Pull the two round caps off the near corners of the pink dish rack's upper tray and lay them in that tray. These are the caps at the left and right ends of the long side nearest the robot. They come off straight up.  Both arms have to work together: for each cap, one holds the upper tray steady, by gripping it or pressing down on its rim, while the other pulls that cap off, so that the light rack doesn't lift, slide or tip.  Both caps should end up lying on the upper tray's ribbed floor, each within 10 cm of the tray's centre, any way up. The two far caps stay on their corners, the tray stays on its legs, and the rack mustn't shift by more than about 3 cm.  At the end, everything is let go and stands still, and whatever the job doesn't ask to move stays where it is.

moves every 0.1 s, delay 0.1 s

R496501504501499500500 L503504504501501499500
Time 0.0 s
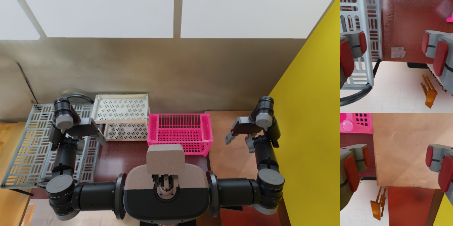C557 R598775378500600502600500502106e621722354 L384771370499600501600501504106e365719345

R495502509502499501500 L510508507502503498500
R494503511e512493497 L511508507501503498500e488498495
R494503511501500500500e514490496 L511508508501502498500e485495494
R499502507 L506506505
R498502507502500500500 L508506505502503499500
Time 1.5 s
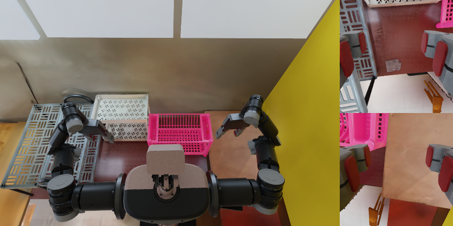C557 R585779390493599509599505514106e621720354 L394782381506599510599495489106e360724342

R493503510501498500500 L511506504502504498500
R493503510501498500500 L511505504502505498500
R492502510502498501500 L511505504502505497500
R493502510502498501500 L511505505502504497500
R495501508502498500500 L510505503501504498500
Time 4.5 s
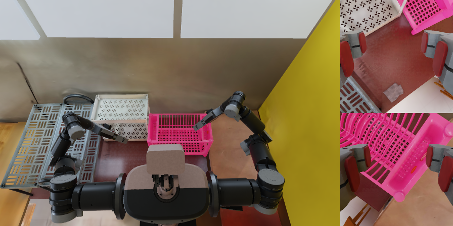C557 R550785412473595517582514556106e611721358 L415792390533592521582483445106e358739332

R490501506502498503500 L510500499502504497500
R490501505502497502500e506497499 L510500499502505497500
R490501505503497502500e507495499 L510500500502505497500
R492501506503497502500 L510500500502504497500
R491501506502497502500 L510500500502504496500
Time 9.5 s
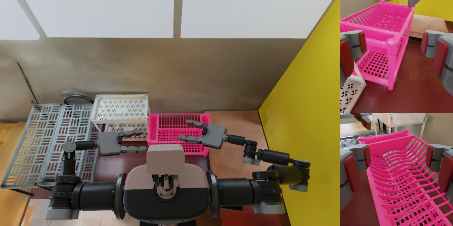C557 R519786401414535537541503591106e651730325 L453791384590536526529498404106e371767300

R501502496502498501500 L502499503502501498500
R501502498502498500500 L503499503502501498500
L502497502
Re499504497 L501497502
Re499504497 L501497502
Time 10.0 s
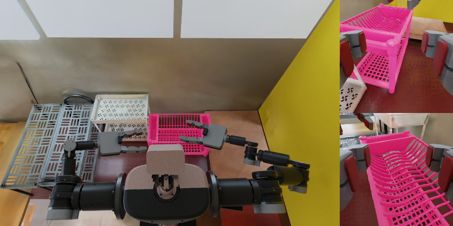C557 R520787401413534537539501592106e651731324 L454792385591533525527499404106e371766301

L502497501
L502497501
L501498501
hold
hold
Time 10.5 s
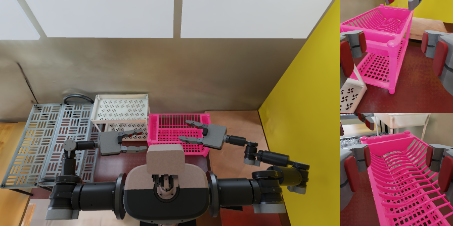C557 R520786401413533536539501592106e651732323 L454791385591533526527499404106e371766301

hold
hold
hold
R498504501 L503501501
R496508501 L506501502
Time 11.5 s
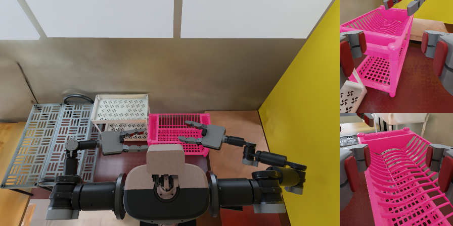C557 R519790401413534537539501592106e649735323 L457791386591532526527500404106e373767302

R498507500 L504501502
R499505500 L503501501
R499504500 L504501501
R500504500 L504501501
R500503500 L504500501
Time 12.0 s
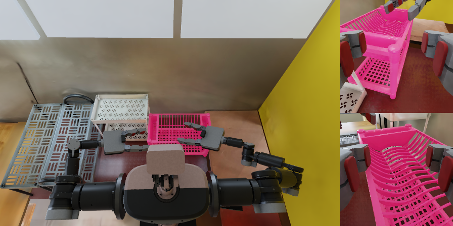C557 R518793401413534537539501592106e647739322 L459792387591532526527500404106e374767302

R500503500 L503500502500501500500
R500503500 L503501501
R500503500 L503500501
L502500501
R500502500 L502501501
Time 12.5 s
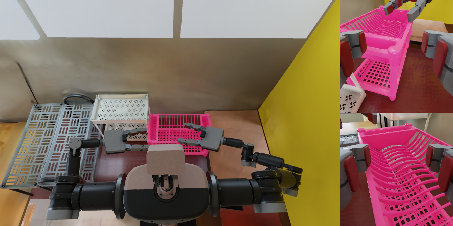C557 R518795401413534536539501592106e647740322 L461792388591532525527500404106e375767304

R500502500e498506495 L502501501
R500502500e498506495 L502500500
R500503500 L502500500
R501502500 L502501501
R501503500 L502500501
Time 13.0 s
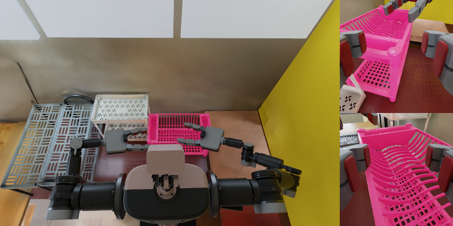C557 R517795401413533536539502592106e646742321 L462792388591532525527500404106e375767304

R501503500 L502500500
R501503500 L502501500
R501503500 L502501501
R501503499
R501502500
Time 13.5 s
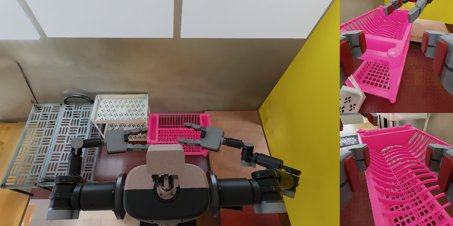C557 R518795401413532537539502592106e646743320 L463792389591532525527500404106e376767304

hold
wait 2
L501503501500500500462
L502506501500500500462
L502505500
L502504500500500500479
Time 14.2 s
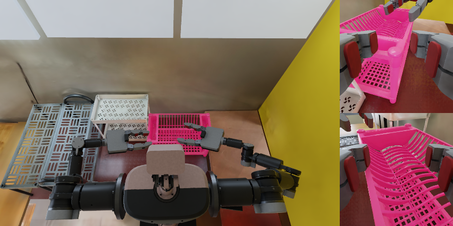C557 R518795401413532537539502592106e646743320 L463794389591532525527500404068e376767305

L503505501500500500479
L503505501
L502503500
L501503500500500500496
L501504500500501500492
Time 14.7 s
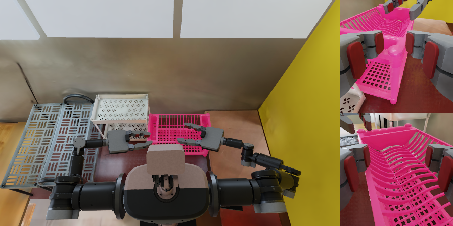C557 R518795401413532537539502592106e646743320 L464795390591532525527500404041e377768305

L500504500
L500502500500500500485
L500501500499499500485
L500503499499500500505
hold
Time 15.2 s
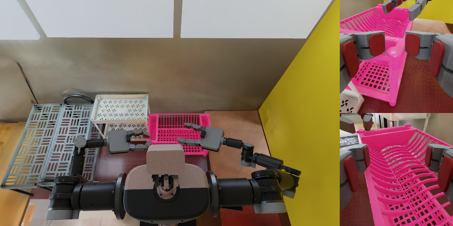C557 R518795401413532537539502592106e645743320 L465796390592531525526500403021e378768306

hold
hold
hold
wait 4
L500499500
hold
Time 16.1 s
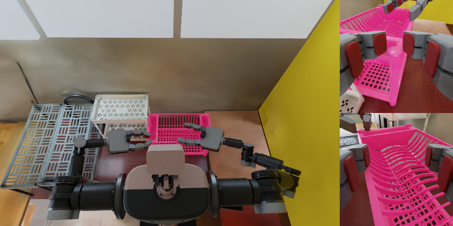C557 R518795402413532537539502592106e645743320 L465796390592531525526500403023e378768306

L500496500
L500493500
L500492500
L500491500
L500495500
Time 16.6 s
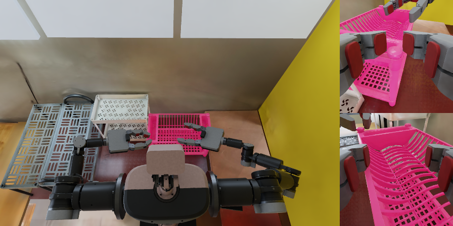C557 R518795402413532537539502592106e645743320 L465794390592531525526499404023e377767306

hold
hold
hold
L500495500
L500491500
L500488500
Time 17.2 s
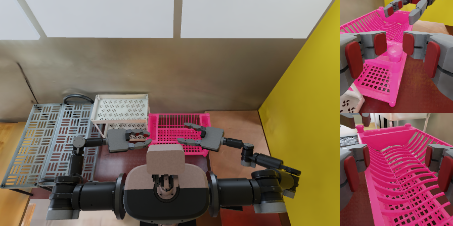C557 R518795402413532537539502592106e645743320 L465792390592531525526499404023e377767306

Re499504496 L500487500
Re499504495 L500490500
R502498500502501500500 L506494502500498501500
R503495499502502500500 L511496505500497502500
R504495498 L513497504500497502500
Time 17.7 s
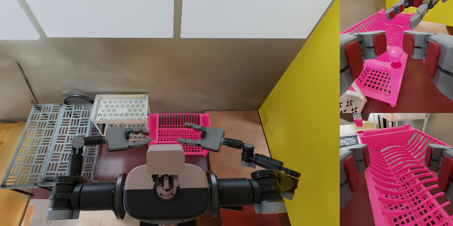C557 R518795401413532538541501591106e645745318 L466787391591533526528499404023e377767306

R504494498501501501500 L513497504500497501500
R504493499501502501500 L513497504499497501500
R504494498 L513497505499497501500
R503494498500502501500 L512497504500498501500
R507495498 L511497504500498501500
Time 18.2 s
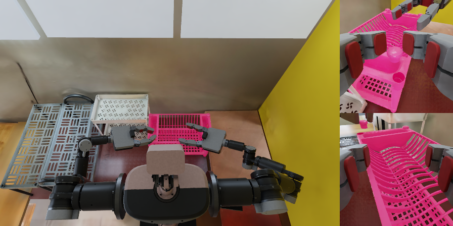C557 R520793400414531541543501590106e647744314 L472786394588536531534499406023e383769306

R511496496 L512498505500498501500
R513496496501501500500 L512499506499497501500
R512495496 L512499506499497501500
R512495496500501501500e507492492 L512498505500498501500
R512495496 L512498505500498501500
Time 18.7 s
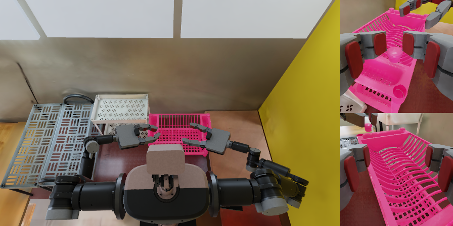C557 R527790399415530543545500589106e650742309 L478786398585538535539499408023e389770306

R512496495 L512499505499498501500
R509498497 L509499504499498501500
R509499497500501500500 L508499505
R512498496 L510500506500498501500
R513499495 L511500507500497501500e518500500
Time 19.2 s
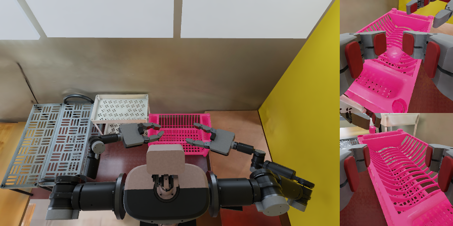C557 R533788397415529544546500589106e653738305 L483786401583541538542499409023e395770307

R513499495 L512500505500498501500
R513499495 L511499506499498501500
R513499496500501500500 L511500506499498501500
R513499496 L511501506500498501500
R510499496 L509499505500498500500
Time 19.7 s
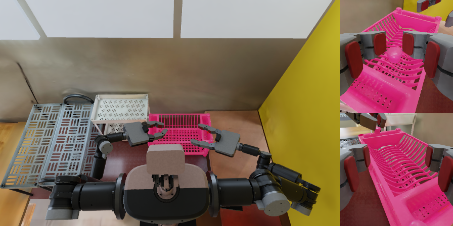C557 R540787395415529545547500588106e656735300 L488786405580543542547499412023e402770308

R510500496 L509500505500498500500
R512500496 L510502506499498501500
R513501496 L510502507499498501500
R513501496 L510502507500498501500e500499503
R513500495500501501500 L510502507500498501500e498499504
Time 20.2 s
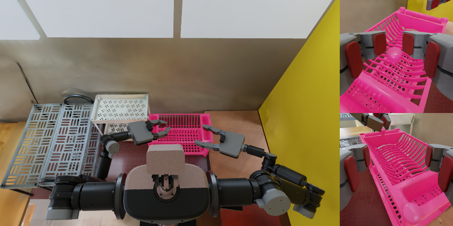C557 R546786393415529545547500588106e657732297 L493786408578544545550499414023e408769309

R513500495 L511503506500498501500
R513501496 L510502506499498501500
R511501497 L508501505e499498506
R511501496 L508502506500499501500e495499505
R512501496 L508505507500498501500
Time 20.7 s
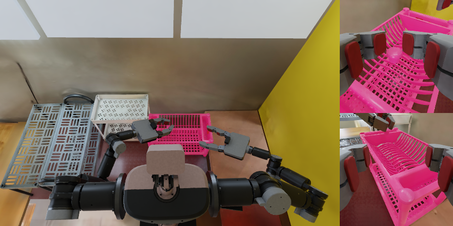C557 R553786391416528546548500588106e657730293 L498788412575546547553499415023e409768311

R513502496500501500500 L509505507500498501500
R513502496 L509505506
R513501496500501500500 L510504506499498500500e496498507
R513501496 L509505508499497501500e495498507
R513502495501501501500 L508506507
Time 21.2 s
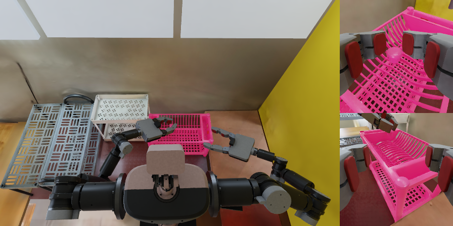C557 R560786389416528547549500587106e657729289 L503791417573547550557499418023e410767313

R510501497 L506503505
R510502497500502501500 L505506505500499501500
R511503497500503501500 L505509506
R511504497501503502500 L505510506500499500500e492499505
R511504496501503502500 L505511506e491499506
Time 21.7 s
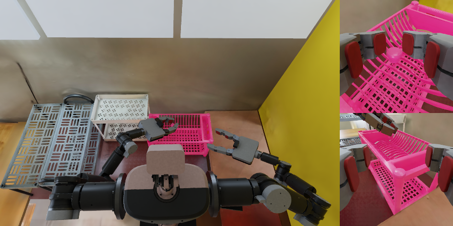C557 R566787388417525550552500586106e656731284 L506794420571549551559500419023e411766315

R511504496501503502500 L504512506500499501500
R511504496501503502500 L504511506
R510503497501503501500 L505509505
R505501499 L502510503e493499505
L500512500e490501503
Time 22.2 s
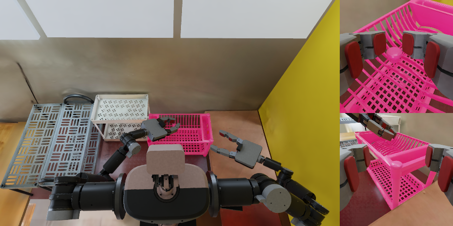C557 R571789386419522554556500583106e654733279 L508800423570549552560500420023e410766317

L499511500
L500506500500499501526
L500502500500499501526
L501500499500500500512e495499503
L501500499500500499505e494499504
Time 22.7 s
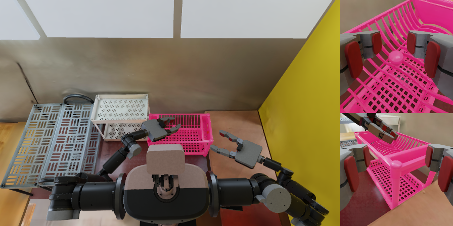C557 R571789386419522555556500583106e654733279 L508803424569549553560501420050e408766317

hold
hold
hold
hold
hold
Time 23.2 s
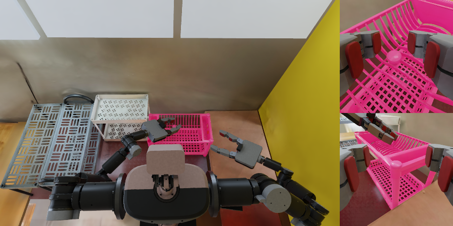C557 R571789386419522555556500583106e654733279 L508803424569549553560501420053e407766317

hold
hold
hold
hold
hold
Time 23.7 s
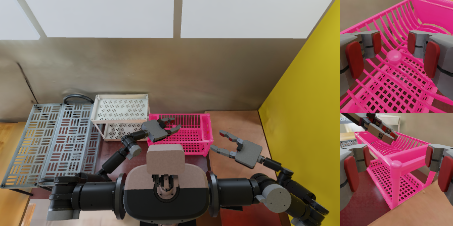C557 R571789386419522555556500583106e654733279 L508803424569549553560501420054e407766317

hold
hold
hold
hold
hold
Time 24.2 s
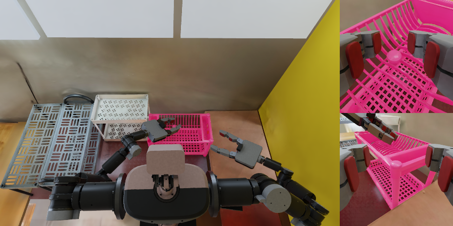C557 R571789386419522555556500583106e654733279 L508803424569549553560501420054e407766317

hold
hold
hold
hold
hold
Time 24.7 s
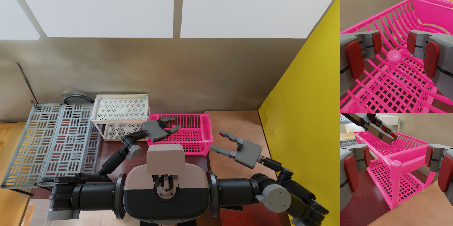C557 R571789386419522555556500583106e654733279 L508803424569549553560501420054e407766317

hold
hold
hold
hold
hold
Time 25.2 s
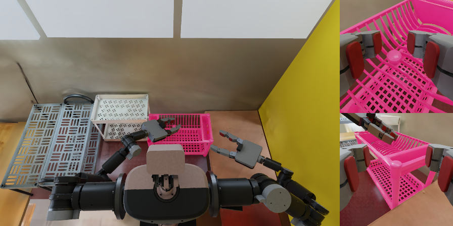C557 R571789386419522555556500583106e654733279 L508803424569549553560501420053e406766317

hold
hold
hold
hold
hold
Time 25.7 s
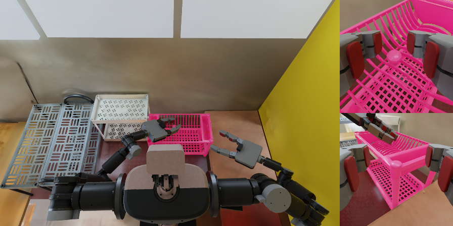C557 R571789386419522555556500583106e654733279 L508803424569549553560501420052e406766317

hold
hold
hold
hold
hold
